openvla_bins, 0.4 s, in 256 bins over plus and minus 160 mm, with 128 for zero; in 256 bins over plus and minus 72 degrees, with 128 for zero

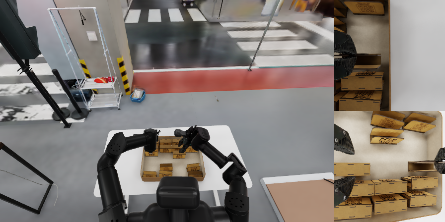R 99 298 1223, -39 63 67, 0 -73 69, 42. L -124 319 1230, -7 68 73, 0 -73 68, 3. Camera 1249, -1 -69 -72

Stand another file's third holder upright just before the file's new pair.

128 128 128 128 128 128 115 128 155 157 128 128 128 0
